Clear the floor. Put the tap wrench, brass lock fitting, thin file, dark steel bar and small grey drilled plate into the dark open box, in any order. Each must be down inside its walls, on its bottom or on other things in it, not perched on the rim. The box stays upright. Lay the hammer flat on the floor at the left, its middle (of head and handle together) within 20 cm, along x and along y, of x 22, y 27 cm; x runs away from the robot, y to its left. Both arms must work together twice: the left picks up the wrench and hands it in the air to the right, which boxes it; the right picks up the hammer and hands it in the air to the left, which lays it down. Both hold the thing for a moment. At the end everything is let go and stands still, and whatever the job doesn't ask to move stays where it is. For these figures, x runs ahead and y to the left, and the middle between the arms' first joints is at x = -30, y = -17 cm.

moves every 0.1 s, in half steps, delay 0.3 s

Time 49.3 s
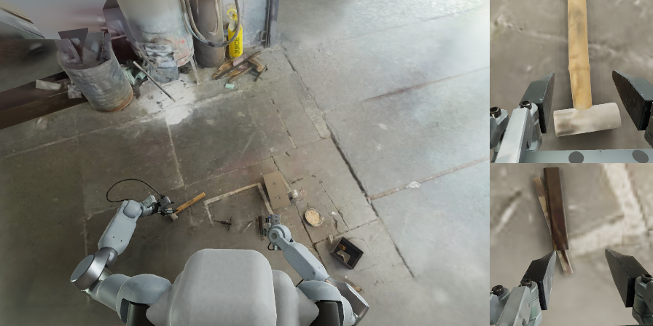C562 R526848327495597523600505501047e589751242 L398843356547583530556498417052e370729260

R484506511498496496500
R486506507498498496500e502494542
R488504509498498496500e506490550
R491504512498494494500
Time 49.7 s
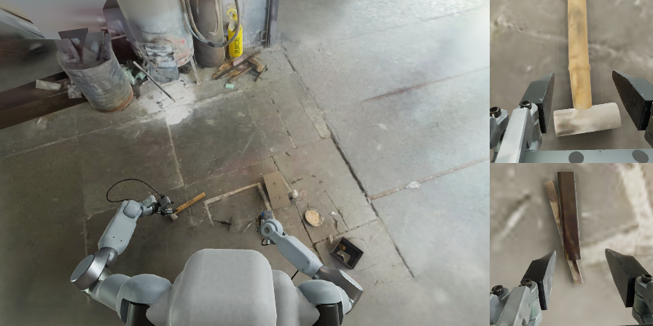C562 R524849329498598521600501504047e588752251 L398843356547583530556498417052e370729260

R493506512498496494500
R490504506e499494528
R494500502e507492522
R504500504
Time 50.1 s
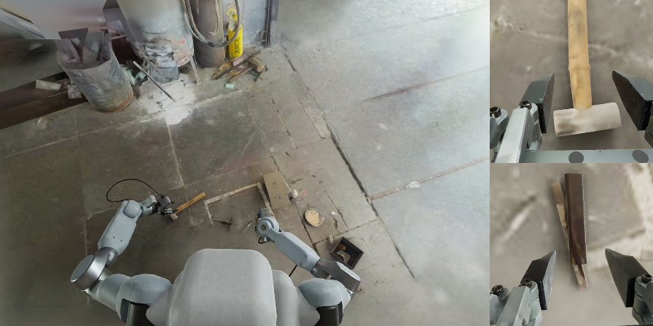C562 R522850330501598519600497506047e588751257 L398843356547583530556498417052e370729260

hold
hold
hold
hold
